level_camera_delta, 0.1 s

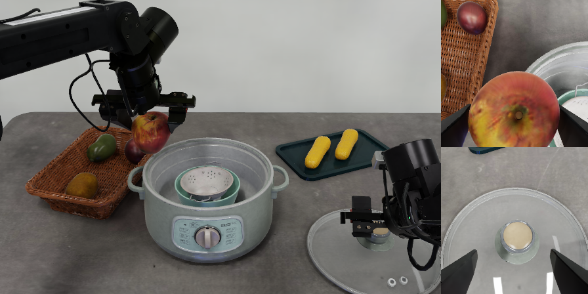R 269 473 568, 5 69 72, 100 0 -6, 65. L -126 379 723, 3 88 48, 100 1 -9, 70. Camera 581, 0 50 86, 100 0 0

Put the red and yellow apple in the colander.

R500500500500500500501 L518500477499499500459
